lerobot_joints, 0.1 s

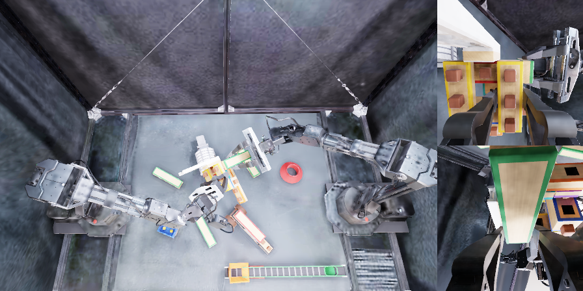R joints -34 -1 29 80 45 57, 119 -13 210, -27 86 -44, -86 -42 -29, 31. L joints -14 4 27 76 55 6, 71 19 200, 69 -57 -46, 4 -59 80, 31. Camera -188 18 1056, 40 2 -92, 0 -100 -2
{"right_j1.pos": -34.4, "right_j2.pos": -0.6, "right_j3.pos": 28.5, "right_j4.pos": 80.3, "right_j5.pos": 45.0, "right_j6.pos": 56.8, "right_grip.pos": 52, "left_j1.pos": -13.8, "left_j2.pos": 4.0, "left_j3.pos": 26.6, "left_j4.pos": 75.6, "left_j5.pos": 55.2, "left_j6.pos": 5.5, "left_grip.pos": 52}

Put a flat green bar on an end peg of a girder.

{"right_j1.pos": -34.4, "right_j2.pos": -0.5, "right_j3.pos": 28.5, "right_j4.pos": 80.3, "right_j5.pos": 45.0, "right_j6.pos": 56.6, "right_grip.pos": 94, "left_j1.pos": -13.9, "left_j2.pos": 3.6, "left_j3.pos": 26.6, "left_j4.pos": 76.5, "left_j5.pos": 54.6, "left_j6.pos": 5.5, "left_grip.pos": 0}
